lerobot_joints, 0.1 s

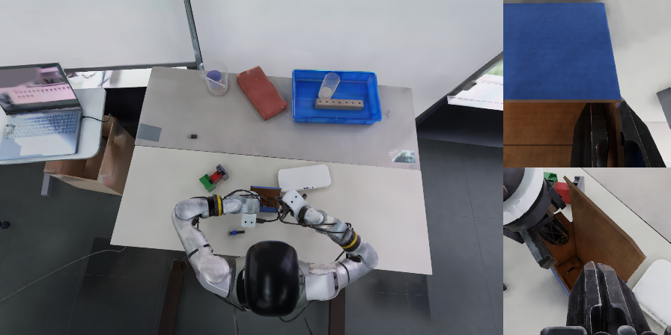R joints -27 -57 12 -45 75 59 -5, 252 -43 148, 50 66 -56, 80 -60 0, 0. L joints -81 47 -82 -19 33 -10 -74, 269 52 76, 34 -1 -94, 3 100 1, 3. Camera 43 50 1084, 32 0 -95, 3 -100 1
{"right_j1.pos": -27.4, "right_j2.pos": -56.8, "right_j3.pos": 11.7, "right_j4.pos": -44.8, "right_j5.pos": 74.9, "right_j6.pos": 58.9, "right_j7.pos": -5.0, "right_grip.pos": 0, "left_j1.pos": -80.8, "left_j2.pos": 47.1, "left_j3.pos": -82.1, "left_j4.pos": -19.1, "left_j5.pos": 32.8, "left_j6.pos": -10.4, "left_j7.pos": -74.2, "left_grip.pos": 3}

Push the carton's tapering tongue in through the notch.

{"right_j1.pos": -28.5, "right_j2.pos": -55.4, "right_j3.pos": 13.1, "right_j4.pos": -44.6, "right_j5.pos": 77.3, "right_j6.pos": 60.7, "right_j7.pos": -9.8, "right_grip.pos": 0, "left_j1.pos": -81.3, "left_j2.pos": 46.4, "left_j3.pos": -82.4, "left_j4.pos": -18.9, "left_j5.pos": 33.0, "left_j6.pos": -11.1, "left_j7.pos": -73.8, "left_grip.pos": 0}
